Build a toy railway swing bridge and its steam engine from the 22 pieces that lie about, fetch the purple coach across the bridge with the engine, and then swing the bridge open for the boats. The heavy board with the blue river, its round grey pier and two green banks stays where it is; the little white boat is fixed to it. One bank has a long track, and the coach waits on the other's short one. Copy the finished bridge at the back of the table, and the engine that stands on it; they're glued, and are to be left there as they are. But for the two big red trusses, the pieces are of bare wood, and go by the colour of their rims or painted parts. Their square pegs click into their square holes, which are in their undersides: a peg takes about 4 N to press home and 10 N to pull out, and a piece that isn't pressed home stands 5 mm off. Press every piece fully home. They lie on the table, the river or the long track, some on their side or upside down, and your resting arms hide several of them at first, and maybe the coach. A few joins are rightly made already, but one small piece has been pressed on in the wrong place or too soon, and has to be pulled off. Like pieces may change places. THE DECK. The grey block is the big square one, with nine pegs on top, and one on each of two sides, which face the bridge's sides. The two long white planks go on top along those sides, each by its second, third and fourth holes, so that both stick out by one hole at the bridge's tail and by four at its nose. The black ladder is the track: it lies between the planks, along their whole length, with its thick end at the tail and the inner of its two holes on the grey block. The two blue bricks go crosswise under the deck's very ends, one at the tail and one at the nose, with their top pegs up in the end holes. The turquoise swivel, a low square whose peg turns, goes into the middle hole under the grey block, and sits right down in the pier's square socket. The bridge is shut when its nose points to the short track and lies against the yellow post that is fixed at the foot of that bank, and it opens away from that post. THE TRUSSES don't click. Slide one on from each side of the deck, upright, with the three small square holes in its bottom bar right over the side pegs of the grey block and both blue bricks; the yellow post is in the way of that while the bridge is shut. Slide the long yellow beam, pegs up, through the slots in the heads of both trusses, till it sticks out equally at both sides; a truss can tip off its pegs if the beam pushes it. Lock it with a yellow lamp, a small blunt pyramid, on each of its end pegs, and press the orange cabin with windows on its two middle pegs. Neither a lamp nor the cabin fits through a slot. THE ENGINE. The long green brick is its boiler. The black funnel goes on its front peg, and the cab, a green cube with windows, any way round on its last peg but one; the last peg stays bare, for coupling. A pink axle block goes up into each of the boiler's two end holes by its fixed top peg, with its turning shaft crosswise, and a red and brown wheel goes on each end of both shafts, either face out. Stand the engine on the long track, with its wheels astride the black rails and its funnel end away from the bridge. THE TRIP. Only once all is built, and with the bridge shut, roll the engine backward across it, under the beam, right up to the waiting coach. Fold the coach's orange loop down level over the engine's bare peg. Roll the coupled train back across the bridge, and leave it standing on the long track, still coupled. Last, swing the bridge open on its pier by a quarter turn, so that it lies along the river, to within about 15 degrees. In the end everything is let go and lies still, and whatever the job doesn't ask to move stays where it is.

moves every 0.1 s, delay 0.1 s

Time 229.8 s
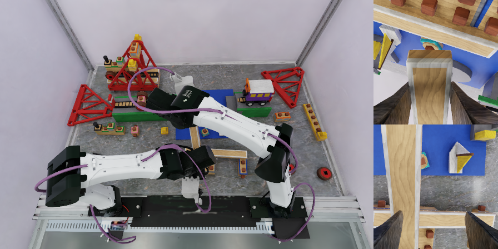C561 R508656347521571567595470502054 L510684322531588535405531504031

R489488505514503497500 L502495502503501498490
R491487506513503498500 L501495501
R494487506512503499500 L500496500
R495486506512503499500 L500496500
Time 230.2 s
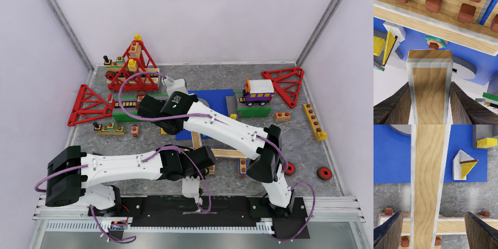C561 R503657347522566572595468500054 L511684323532587537405532506031

R495486505512502499500 L500496500
R494487505512502499500
R495487504511502499500
R497487505510502500500
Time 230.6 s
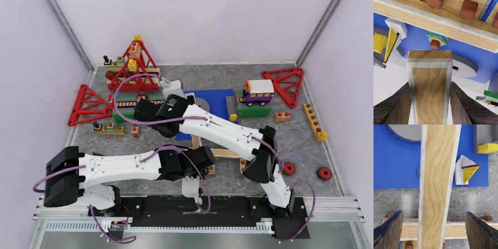C561 R501657348523562575594467499054 L511683323533587538406533506031

R499486506509503500500
R502486505508503500500
R502486505508503500500
R503488504507502499500
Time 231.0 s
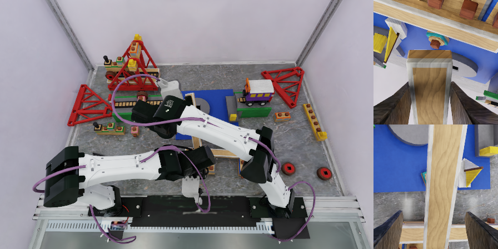C561 R500657348523561576594467498054 L511683323533587538406533506031

R503488504507502499500
R503489503506502500500
R502492502505501500500
R502495502
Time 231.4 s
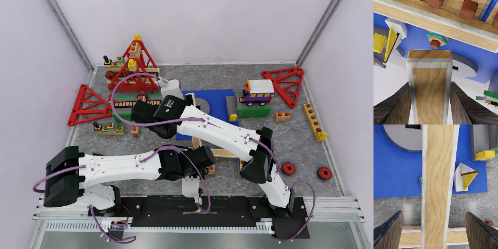C561 R500655349524557578594467496054 L511683323533587538406533506031

R501498501
hold
hold
hold
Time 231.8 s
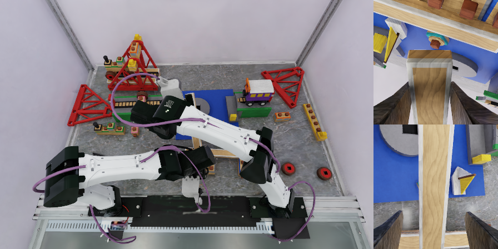C561 R500654349525555579594466494054 L511683323533587538406533506031

hold
R503505507
R506508514499501500500
R506506514
R507501517
R507501516
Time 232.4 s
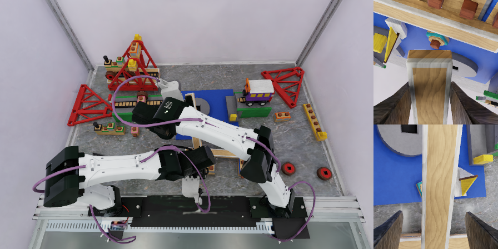C561 R501658351526555579593465494054 L511683323533587538406533506031

R506501514
R504498513500499503500
R503495511500499504500
R504495510500499504500
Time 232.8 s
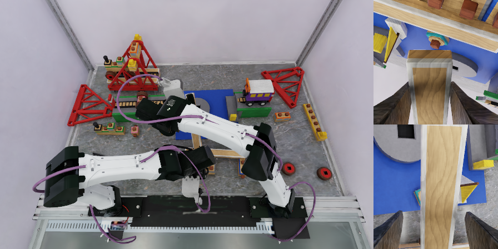C561 R502661355527555579593463493054 L511683323533587538406533506031

R504495510500499503500
R504496510499499503500
R503495508499499503500
R503494506499499503500
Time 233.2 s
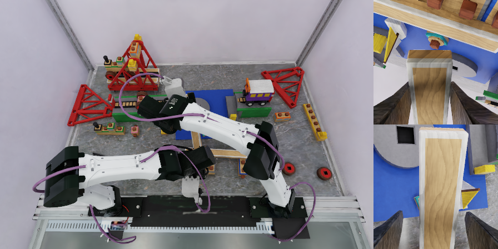C561 R503662358527555579593464493054 L511683323533587538406533506031

R502494503499499503500
R502493501499499503500
R502493501499499503500
R503493501499499503500
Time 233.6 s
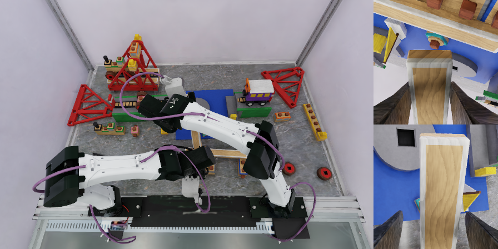C561 R503662358527554579593464493054 L511683323533587538406533506031

R502493501499499503500
R501495500
hold
R498503499
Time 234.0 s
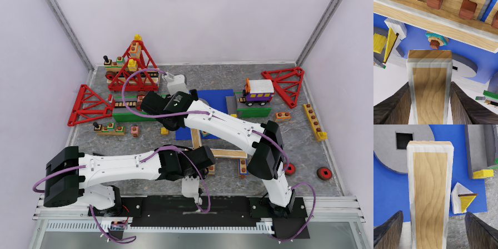C561 R504659359525555580594467493054 L511683323533587538406533506031

R498504499
R499503500
R499503500
R499503500
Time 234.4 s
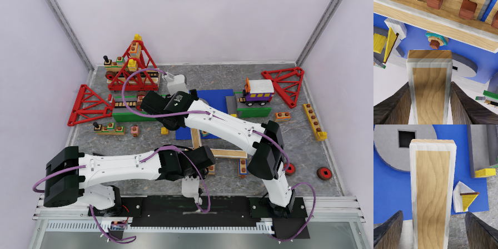C561 R504660359525556579594467494054 L511683323533587538406533506031

R500503500
R500502500
R500503500
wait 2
R500501500500500499463
R500501500500500499463
R500501500500500499474
R500501500500500499487
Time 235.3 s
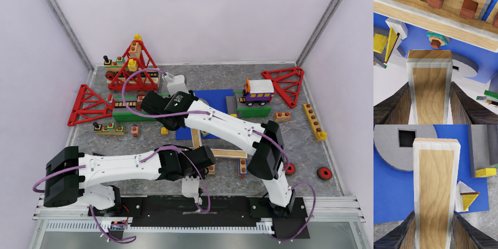C561 R504660359525556579594467494031 L511683323533587538406533507031

R500501500500500499487
R500501500500500499487
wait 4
L500500500500500500508
hold
L500500500500500500515
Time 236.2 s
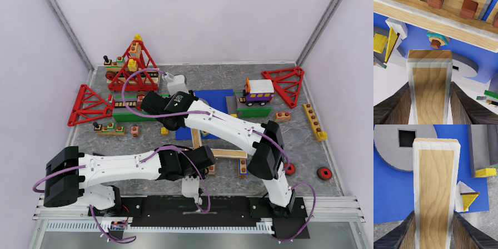C561 R504660359525556579594467494031 L511683323533587538406533507031

L500500500500500500514
L500500500500500500511
R500498501
R500496501
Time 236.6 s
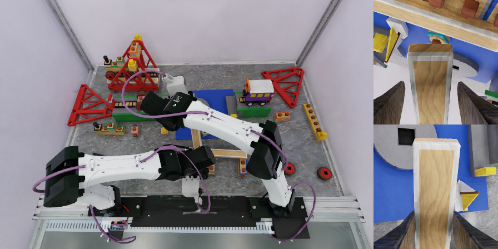C561 R504661359525556579594465494031 L511683323533587538406533507044

R500496501
R500496501 L496494497
R500496501 L494486493
R500496501 L487470486
R500496500 L483458480
R500496500 L483467485
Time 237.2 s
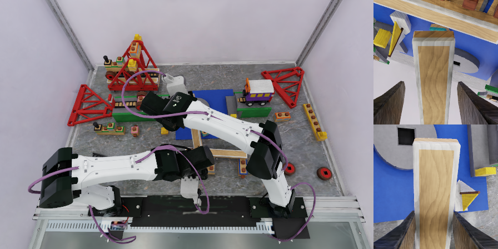C561 R504661359525556579594465494031 L510677320535586537407535507044

R500496500 L485485492500498503500
R500496501 L487504499500497506500
R500496501 L490512500500498507500
R500496500 L493510501500498506500
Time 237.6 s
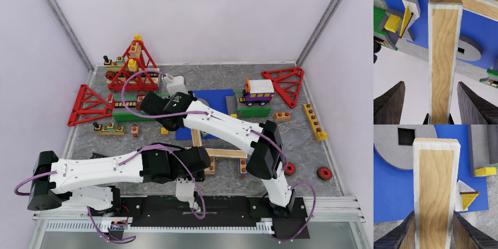C561 R504661359525556579594466494031 L508669317537585537408537507044

R500498500 L495509501500499505500
L496508501500499504500
R501498500 L498506501
L499503501
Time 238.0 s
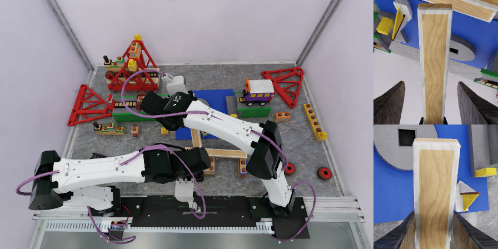C561 R504661359525556579594466494031 L506670317534586537406534506044

L500502501
L500502500
hold
hold
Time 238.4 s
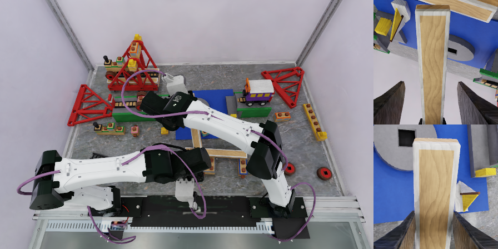C561 R504661359525556579594466494031 L506671318533587537406533506044

hold
R500505492494495498490
R500511484488489496490
R501517477483484494490
R501523471479480494490
R498527469477478495490
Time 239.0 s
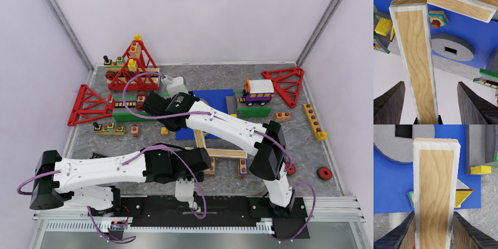C561 R506662356523560577592461503031 L506671318533587537406533506044

R494529468476476496490
R492530467476475497490
R491530466476474498490
R492530466477473498490 L492500504498492497500
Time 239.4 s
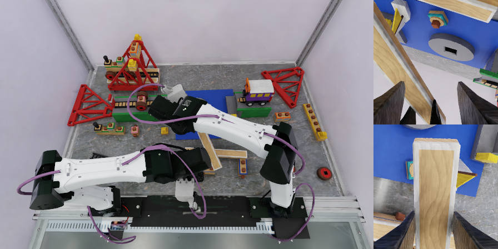C561 R508667349514572568586458527031 L506671318533587537406533506044

R491529465478473499490 L484499507496485495500
R490523473483479501490 L485499506496486495500
R489517480487485502490 L488497505497490496500
R488512487491491503490 L491496504499494497500
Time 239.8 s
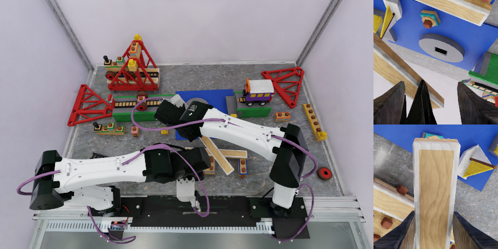C561 R509672342505582557577461550031 L505672318532587538407536497044

R490511489493494503490 L493496503500496498500
R492510490494496503490 L494497503500497499500
R492510490495496503490 L494497503
R493509491495497502490 L495497502
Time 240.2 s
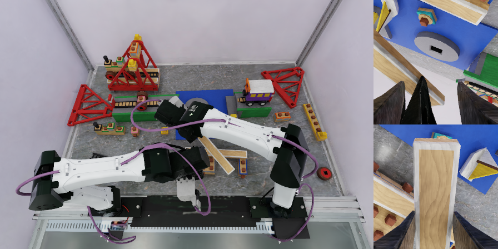C561 R507673341501584555575463554031 L504671318532587538407537494044

R495506493497498502490 L496498502
R497502496 L498499501
hold
hold
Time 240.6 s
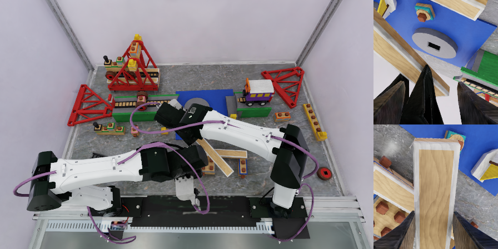C561 R506675339499586552575467557031 L503670319532586539408538492044

hold
hold
hold
hold
hold
L500500500
hold
hold
hold
hold
hold
hold
R500500500
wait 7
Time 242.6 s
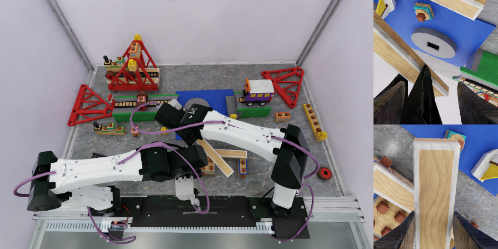C561 R506675339498585552575467557031 L503670319532587539408537492044

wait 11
L489500490
L477499481
L471499475
L465495472499498499500
L463496474498495498500
L462499478498493499500
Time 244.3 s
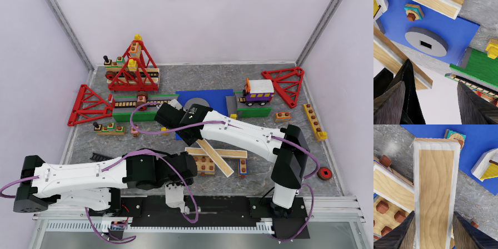C561 R506675339499585552575466557031 L495669313533586538408539493044

L457499484496486498500
L455496491494480496500
L454496496493475494500
L455496497493473493500
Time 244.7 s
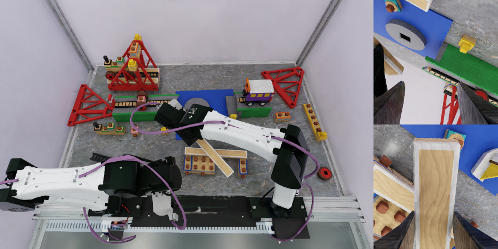C561 R506675339499585552575466557031 L483667308533586539411542482044

L457497497492472493500
L459498497492472493500
L462498497492471493500
L465496497493471491500
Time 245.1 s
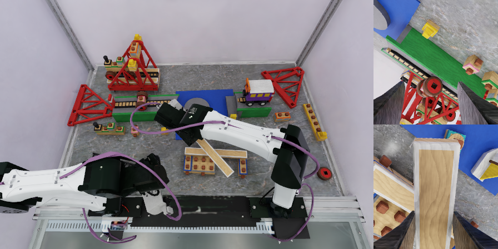C561 R506675339499585552575466557031 L471665308530586540422547458044

L468494498493471490500
L470492498494471489500
L472490499494471488500
L474489499495470488500
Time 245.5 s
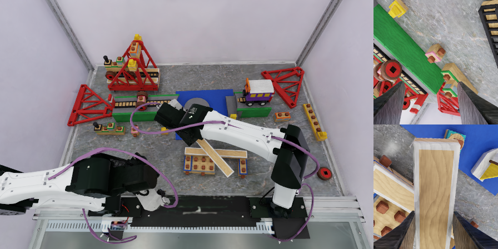C561 R506675339499585552575466557031 L461665307526587542439548437044

L477488500495470487500
L478489500495470487500
L481490501495471487500
L482490501496471486500
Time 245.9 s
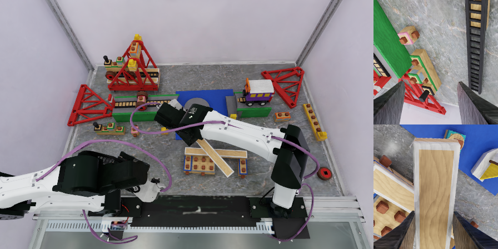C561 R506675339499585552575466557031 L454663307524587544464550421044

L484490502496472486500
L486490502497472486500
L488490504497472485500
L490491504497473485500
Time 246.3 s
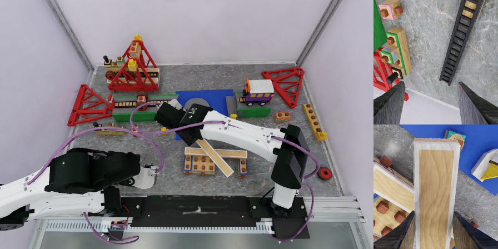C561 R506674339498585552575467557031 L448662308520586547493550413044

L492491506497473484500
L495492506497475483500
L498492509498476482500
L502491511499477481500
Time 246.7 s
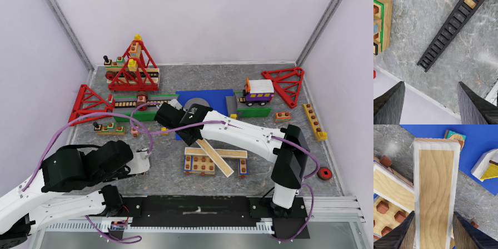C561 R506674339498585552575467557031 L441661310513585550523547415044

L504491515501478481500
L507490518502479481500
L507490521503479480500
L507490524504479480500
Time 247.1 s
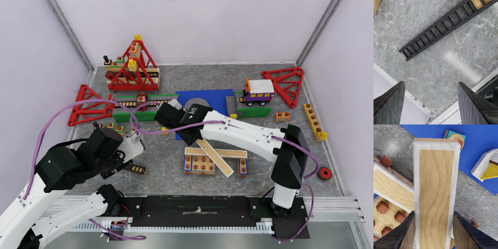C561 R506674339498585552575467557031 L437661312508585552551541424044

L507491527504479480500
L507491530505480481500
L506492534505480481500
L505493536506480481500
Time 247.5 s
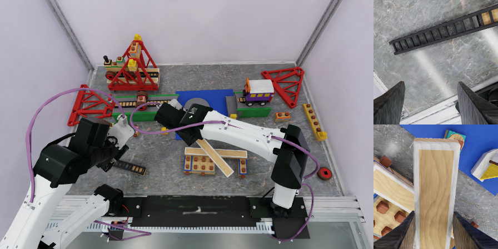C561 R506674339498585552575467557031 L433661317505584555574534442044

L503493539507480481500
L502493541507480482500
L500494544508479482500
L499495546508479482500
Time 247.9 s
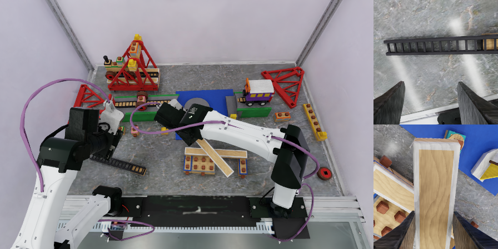C561 R506675339498585552575467557031 L430662325501583556590524463044

L497494548510479483500
L497493546510481484500
L498491541511485486500
L499491537510488488500
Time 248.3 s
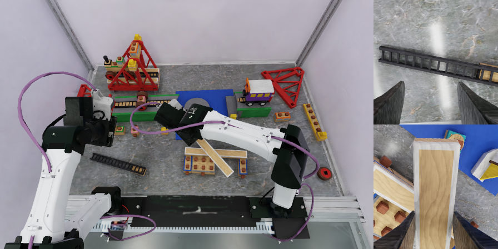C561 R506675339499585552575466557031 L426664334498582557598513485044

L500490533510491490500
L501489530510492492500
L502488528510494493500
L502488526509495494500
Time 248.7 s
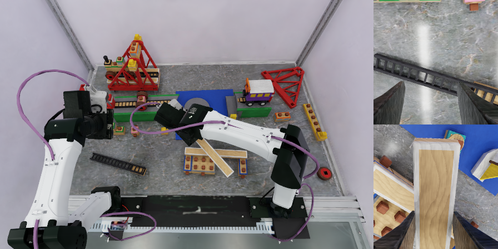C561 R506675339499585552575466557031 L424665340496581558600507496044

L501488525509495494500
L500488524508495494500
L500487525509495494500
L501487523509497495500
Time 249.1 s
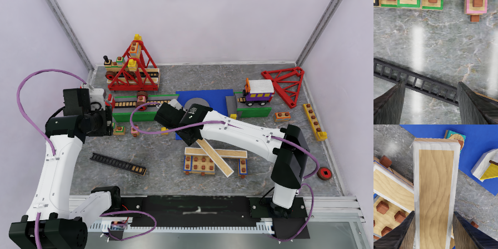C561 R506675339499585552575466557031 L423666343495581558600504502044

L503485521509499496500
L504485518509500497500
L505485516508500497500
L505485516508500497500
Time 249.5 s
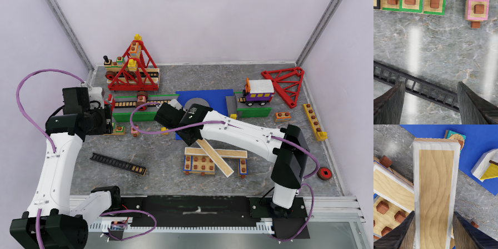C561 R506675339499585552575466557031 L423666344495581559600503505044

L505486516507501497500
L504487514507501498500
L503491510505501499500
L502496505
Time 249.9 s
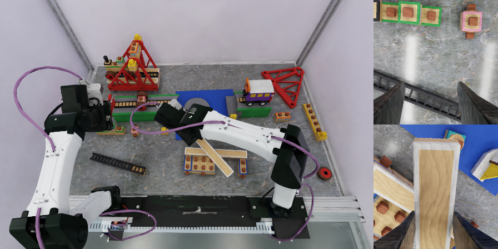C561 R506675339499585552575466557031 L423663347496578563600501505044

L502498501
hold
hold
hold
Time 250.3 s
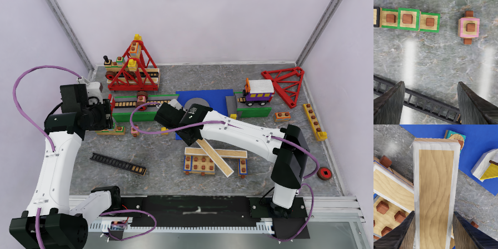C561 R506675339498585552575466557031 L423663348496576564600500505044

R501505493496493500490
R502511485491486499490
R503517478488479499490
R505519473485474500490
R503514471485472503490
R500509472486471507490
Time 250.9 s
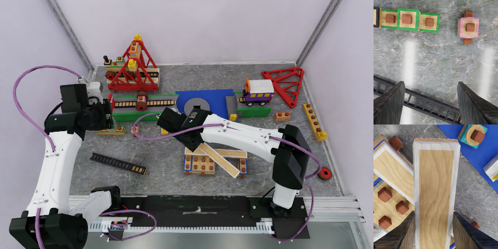C561 R508681334496591541563470572031 L424663348497576565600500505044

R498508473487471508490
R499511472487470509490
R498512472488470509490
R498513471488469510490
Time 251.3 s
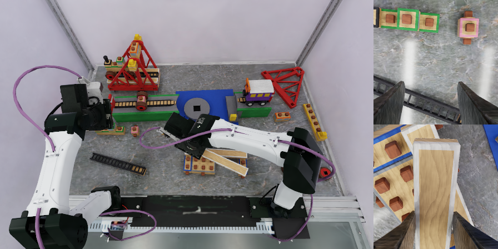C561 R509686326485595527544482588031 L424663348497576565600500505044

R497511473489471511490
R496509476490473512490
R496506480492477511490
R496506486494483510490
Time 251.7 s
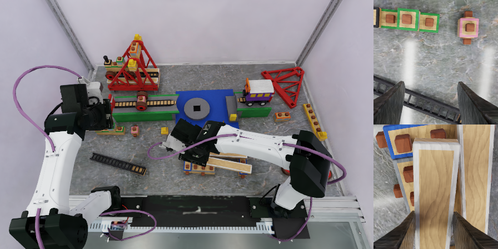C561 R510691318476596512522494597031 L424662348497576565600500505044

R496505491496488509490
R497506494497492508490
R498505495498494507490
R498505495498495507490
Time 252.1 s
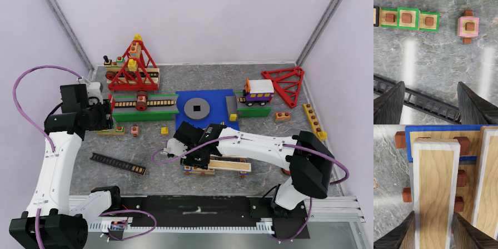C561 R509694316472596506512497599031 L424663348497576564600500505044

R498505495498496506490
R499503495498496506490
R499500496498497506490
R499499496498497505490
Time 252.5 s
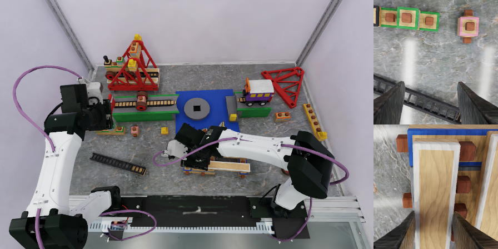C561 R509696316470595505510498599031 L424663348497576564600500505044

R499497496498497505490
R499497496498497505490
R500497496497498505490
R500497497498498504490
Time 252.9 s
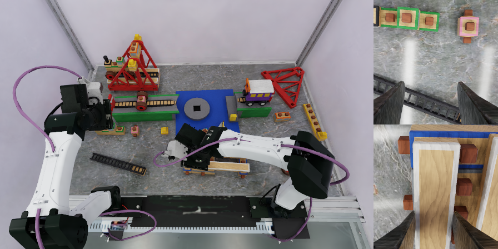C561 R509697315469595504509498600031 L424663348497576564600500505044

R500497498499499503490
R499499499
hold
hold
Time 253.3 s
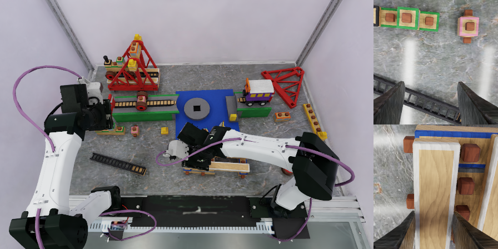C561 R509696315466594503508500600031 L424663348497576564600500505044

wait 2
R500503498500500498490
R500506497
R500507497500500497490
R501508499500501497490
R501509499
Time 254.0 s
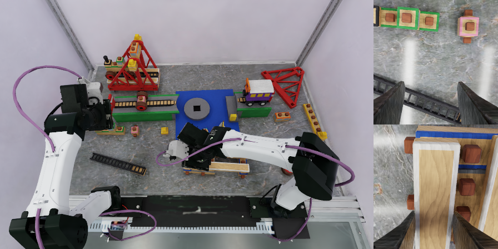C561 R509696315465594503507500600031 L424663348497576564600500505044

R500510499
R501511499499501497490
R500511499500501497490
R500511499499501497490
R501511499499501497490
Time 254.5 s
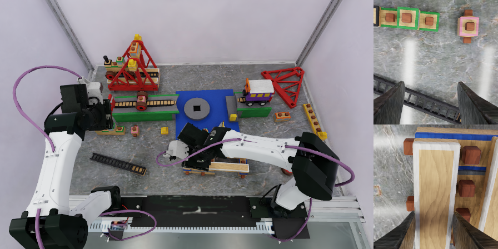C561 R509696315465594503507500600031 L424663348497576564600500505044

R501510498499501497490
R501509498499501497490
R501509498499501497490
R501508499499501497490
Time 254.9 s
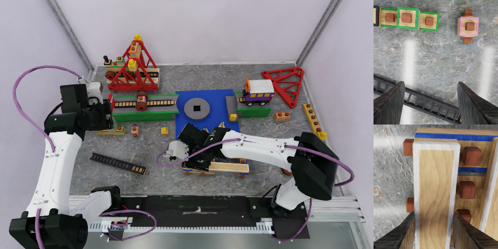C561 R509697315465594503507500600031 L424663348497576564600500505044

R501508499499501497490
R501505499
R500502499
hold
